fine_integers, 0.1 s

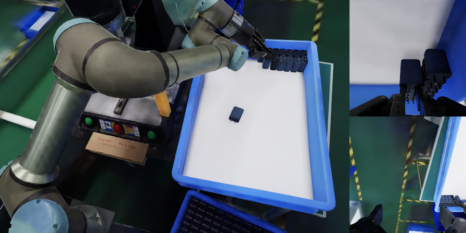R 375 -437 422, 49 0 -87, -3 100 -1, 87. L 753 -74 79, 4 -76 -65, 100 8 -4, 19. Camera 76 -3 740, 44 26 -86, 28 -95 -14
37470,-43667,42187,-373,26293,-76,8729,75336,-7449,7853,16288,17888,-7838,1857

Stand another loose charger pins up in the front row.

37470,-43667,42188,-373,26293,-76,8734,75512,-7705,7664,16288,17890,-7849,17
